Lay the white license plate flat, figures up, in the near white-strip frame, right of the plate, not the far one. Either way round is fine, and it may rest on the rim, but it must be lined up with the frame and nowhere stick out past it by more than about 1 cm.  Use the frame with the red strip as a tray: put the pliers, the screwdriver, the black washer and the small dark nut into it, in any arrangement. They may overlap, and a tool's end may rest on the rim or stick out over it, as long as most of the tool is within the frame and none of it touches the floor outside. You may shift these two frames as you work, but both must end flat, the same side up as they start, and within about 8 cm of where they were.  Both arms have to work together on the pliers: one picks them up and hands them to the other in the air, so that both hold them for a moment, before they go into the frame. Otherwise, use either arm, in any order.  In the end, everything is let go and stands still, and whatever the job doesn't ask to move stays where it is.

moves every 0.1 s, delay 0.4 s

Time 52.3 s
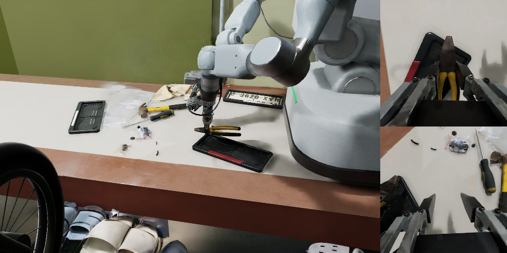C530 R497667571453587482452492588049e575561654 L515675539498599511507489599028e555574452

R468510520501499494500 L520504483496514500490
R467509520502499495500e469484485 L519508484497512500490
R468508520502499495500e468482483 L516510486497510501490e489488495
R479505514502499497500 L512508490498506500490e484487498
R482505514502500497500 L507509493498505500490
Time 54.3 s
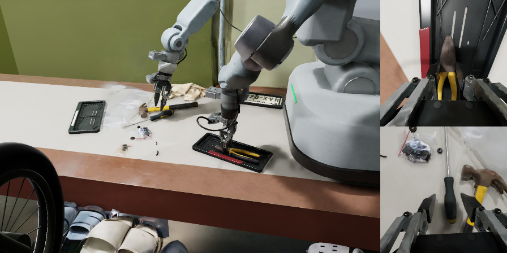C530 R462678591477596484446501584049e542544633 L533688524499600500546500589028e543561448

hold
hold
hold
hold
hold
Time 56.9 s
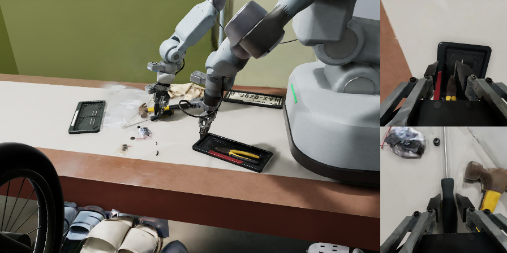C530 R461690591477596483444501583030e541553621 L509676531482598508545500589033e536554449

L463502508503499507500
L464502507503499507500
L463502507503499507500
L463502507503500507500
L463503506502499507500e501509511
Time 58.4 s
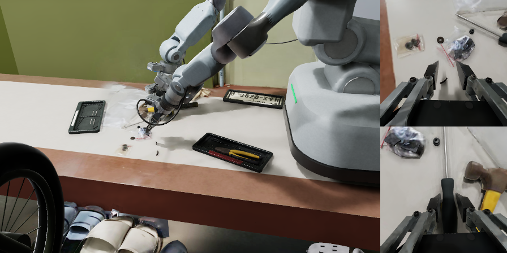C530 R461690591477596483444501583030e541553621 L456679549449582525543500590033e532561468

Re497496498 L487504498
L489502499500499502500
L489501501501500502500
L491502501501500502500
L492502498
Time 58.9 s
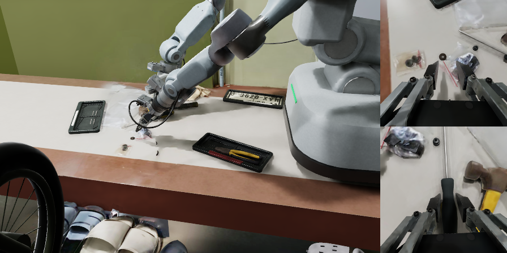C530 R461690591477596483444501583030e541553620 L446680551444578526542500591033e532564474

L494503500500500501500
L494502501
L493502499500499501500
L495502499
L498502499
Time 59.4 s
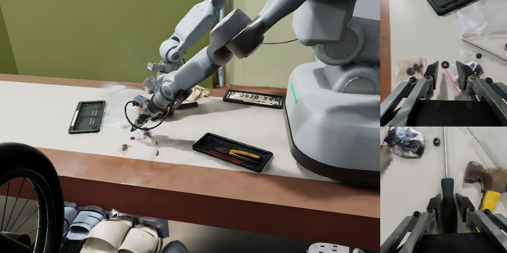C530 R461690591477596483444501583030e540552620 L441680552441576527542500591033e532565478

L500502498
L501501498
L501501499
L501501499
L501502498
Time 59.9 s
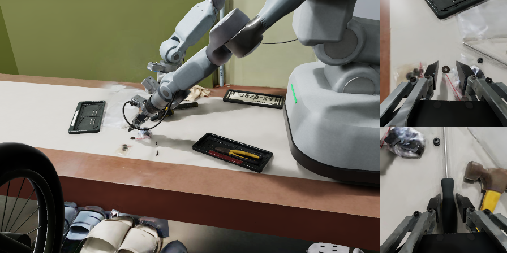C530 R461690591477596483444501583030e540552620 L438680552440575527541500591033e532565481

L501501498
hold
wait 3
R503488498
R505476496
R509469490498502500490
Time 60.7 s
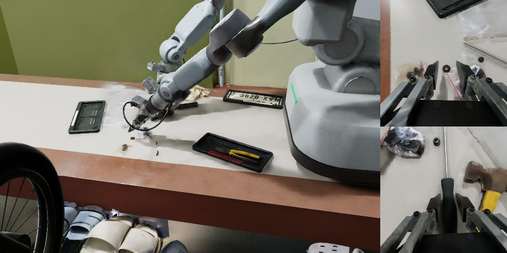C530 R461690591477596483444501583030e540551621 L439680552440575527541500591033e532565480

R515469482497504500490
R524478476497506499490
R527484472496508499490
R530491471496509498490
R532496473496510498490e506499510
R532498473496510498490e504500507
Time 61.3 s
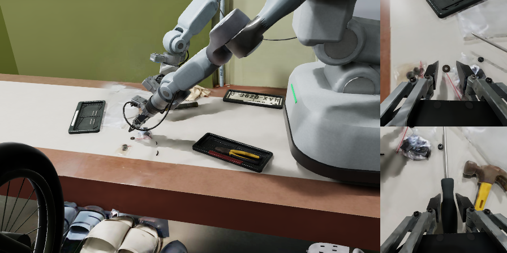C530 R465679590477596485449501586030e541544633 L439680552440575527541500591033e532565480

R531498476497509499490
R530498477497510499490
R532499475497510498490
R530498474496510499490
R530498475496511499490
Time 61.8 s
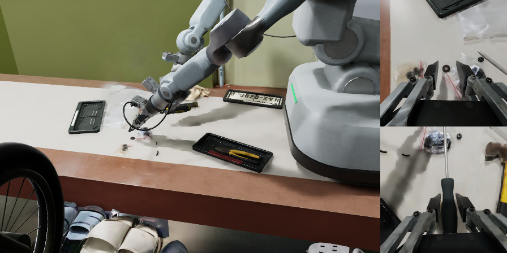C530 R479675578476596484466507594030e545544640 L439680552440575527541500591033e532565480

R531498476497511498490
R530498475496511498490
R529497475496511499490
R531498476497510499490
R531498475497510498490
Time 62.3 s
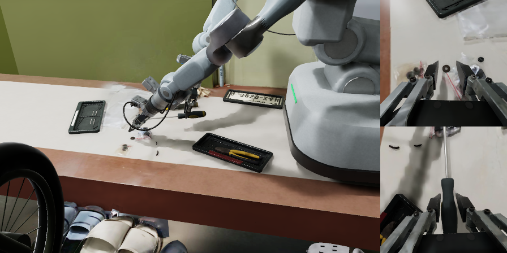C530 R494675567475596485486512598030e551550642 L439680552440575527541500591033e532565480

R531498474496511498490e516521495
R530497474496511499490e518523495
R531498475496511498490
R530497474496510498490
R529497475496511499490
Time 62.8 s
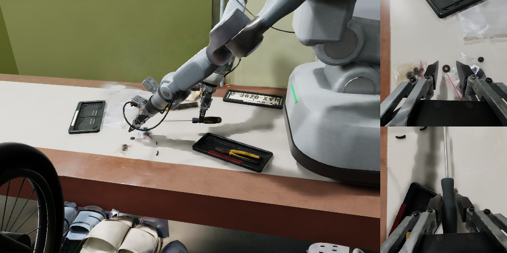C530 R509675556474595485506517598030e556557641 L439680552440575527541500591033e532565480

R531498475497511499490
R531498475497510498490
R530497474496510498490e520522487
R529497476496511499490e522523487
R532500476496512498490
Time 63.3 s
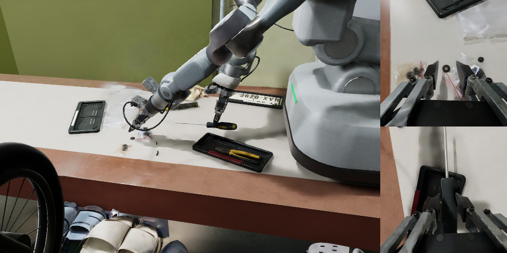C530 R524675545473595486527522594030e563567637 L439680552440575527541500591033e532565480

R529501476497510498490
R517500485498506499490
R511507490499504500490e515512491
R509514493499504500490e519513490
R514516492499504498490
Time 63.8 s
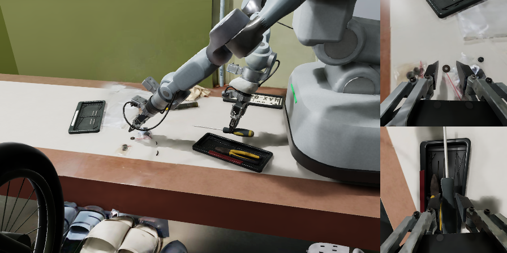C530 R539674534472595486545526586030e571576630 L439680552440575527541500591033e532565480

R507510495
R502508496
R500509498e512507496
R500509499e513507496
R501508499
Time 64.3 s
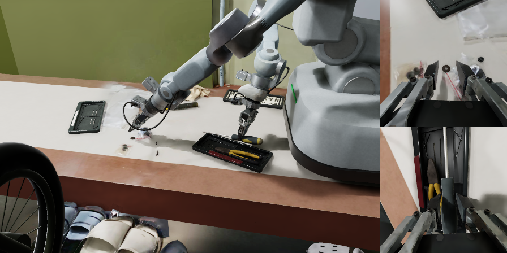C530 R546679529473595486551527582030e578582625 L439680552440575527541500591033e532565480

R500506498
R500507499
R500507498
R500505499
R501502500e507503499
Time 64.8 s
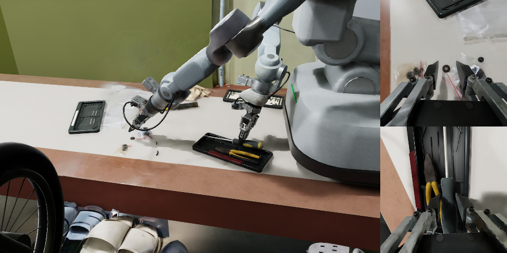C530 R546683528473595486552527581030e582584623 L439680552440575527541500591033e532565480

Re507503500
hold
R498500501
R498500501
hold
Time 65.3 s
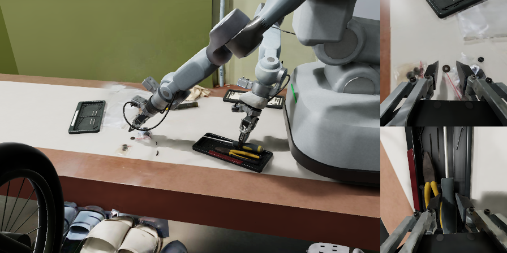C530 R547685527473595486551527582030e583585622 L439680552440575527541500591033e532565480

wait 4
R500500501500501500514 L500510500499495497500
R500500501500501500514 L501520499498491494500
R501488501500500500513 L502521502499493495500
R503476501500500500505 L499519497499496498500
R499468503500498502485 L498515493499497499500
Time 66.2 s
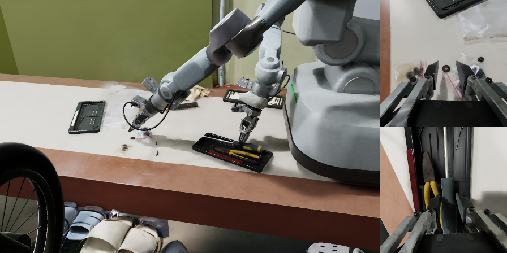C530 R546685528473595486552527581030e584585622 L439681552440576526540500592033e532565482

R497466507500496502485e500494515 L500511497
R491477518501494504489e501492521 L501507499
R487487524502492506500 L501505500
R485495530504491506500 L501504500
R484497528503491506500 L502504501
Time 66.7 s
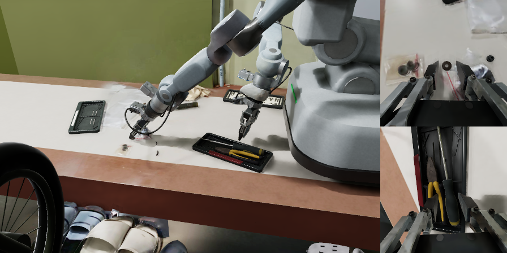C530 R546677530472595487550526582035e583583626 L438688552442579520532500595033e534568493

R483499529503491506500 L504504500
R485500530504491506500 L506503500
R491499517502494504500e504492514 L505502500
R493499514501495503500e505494512 L505503500500500500468
R492499514501494503500 L505503500499500500468
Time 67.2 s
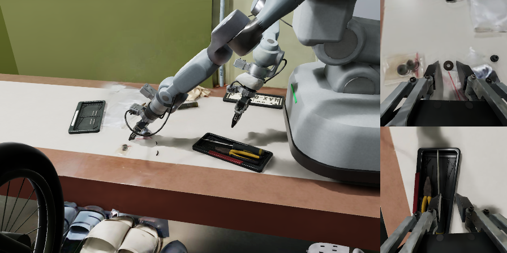C530 R539672544464593487535526590028e582577638 L438690552442579519531500595033e534569495

R490499519502495503500 L505503499499500500479
R494499510501497502500 L504502500500501499484
R496499508501497502500 L503503500500501499484
R497499507501496502500 L503502499500500500484
R496500509501497502500 L503502499
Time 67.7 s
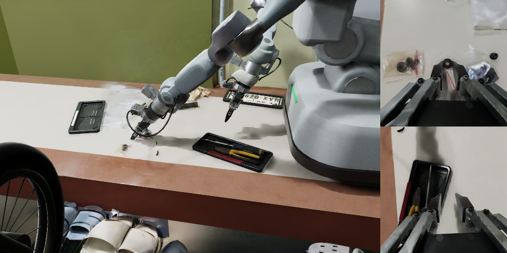C530 R533672554459590487523524594028e583572646 L439690552442579519531500595017e534569494

R497500506 L503502500
R497500505501498501500 L502502500
R497500506 L502502500
R497500506501498501500 L502502500
R498500505 L502502500
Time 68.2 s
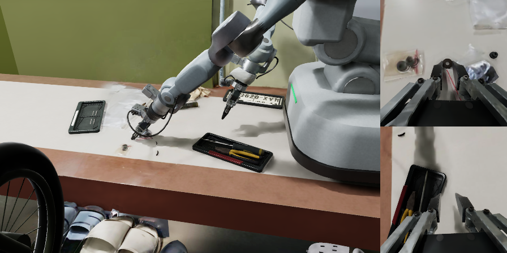C530 R530672559457589487517523596028e583569650 L440690551442579519531500595017e535569493

L502502500
L502502500
L502502500
L502502500
L502502500
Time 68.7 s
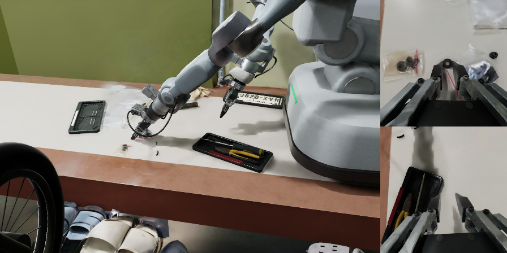C530 R529672562456589487514521597028e582567651 L439690551442579519531500595017e534569492

L503502500
L503502500
L503502500
L502502500
L502502500
L502502500
L502502500
L502502500
R489501503501497502500 L505491496
R478502507502495503500 L507480492
R468504512503495504500 L509470492501500499490
R466504512503495505500 L510463499
R466504511503494505500 L518469501502500499490
R467504508503494504500 L525477499501499498490
R466504508503495504500e495500497 L529485499501498497490e511502474
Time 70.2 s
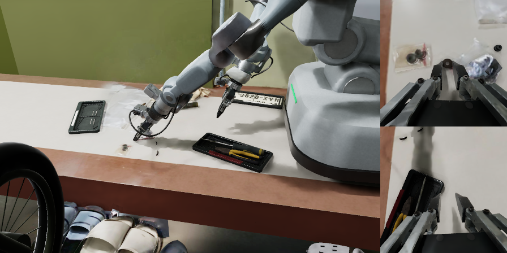C530 R524672563454588485509521597028e580566652 L443687546443580517531502595017e534568484

R466504508502495504500e496502496 L532491498501498497490e514506478
R467505508502495504500 L532495497501497497490
R465504509503495504500 L531495496500497497490
R464503507503496504500 L531494497500497497490
R466504507503496504500 L531494496501497497490
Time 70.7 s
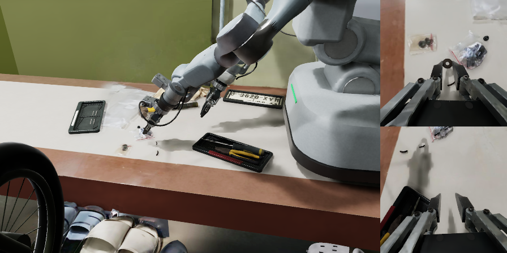C530 R508674567450585484497517599028e576564651 L455678542446583515528501596017e536565466

R467505506502495503500 L530494496501497497490
R466505507502495503500 L530495494500497497490
R464504508503496504500e492503490 L530495496500498497490e517506486
R466504507503496503500e493504489 L531495495500497497490e518507486
R467505506502497503500 L531495494500497497490
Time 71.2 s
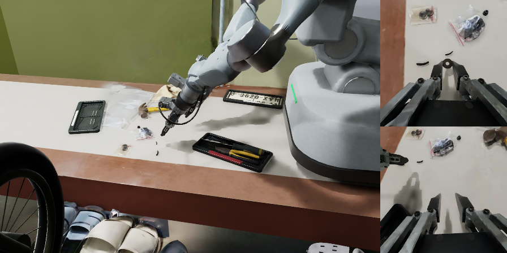C530 R491676570446582482487513598028e571564648 L473678538452587511523500597017e542567458

R465504506502497503500 L530495495501497497490
R465504505502497503500 L529495494500497497490
R464504506502496503500 L530496493500497497490
R466505506503496503500 L530498495500497497490
R466504507503497503500 L530501495500497497490e517506493
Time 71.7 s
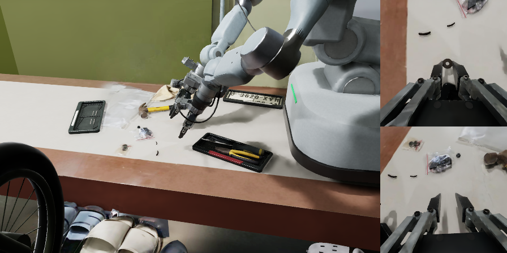C530 R475677572443580480478509597028e565564643 L490678534457590508519501598017e549569451

R479503504 L517499499e513506496
R482503505502499501500 L510506500500498499490
R481503502e495505487 L505510501
R479501501501498502500e495505486 L507513502
R486502503 L504508501
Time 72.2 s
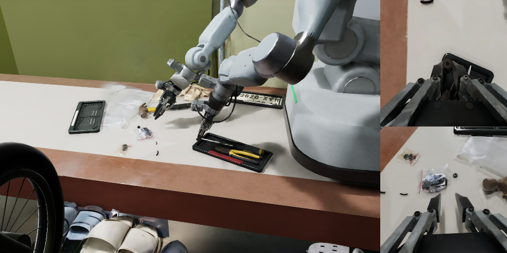C530 R459679573441578478472505596028e558564636 L507679531463593505515500599017e555570447

R490503504 L500507502
R489501500501499501500 L497506504
R489500499 L497506503
R491501501 L496505502
R492502501 L496505502
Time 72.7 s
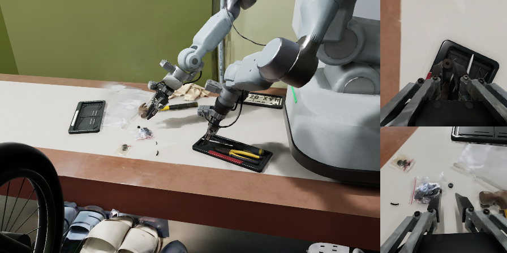C530 R451680574440577478469503595028e555565630 L512684531464593504514501599017e558573448

R492501501501499501500 L497505502
R492501501 L497504502
R494501501 L496502502
R497500500 L495499502
L495498501
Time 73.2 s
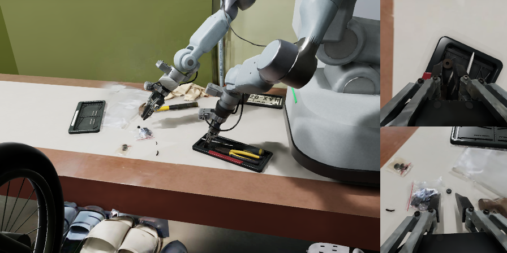C530 R447680574440577478468503595028e553565627 L513688532464593505514501599017e559575450

L495498501
L495498501
L495498501
L495498501
L496498501
L497499501
hold
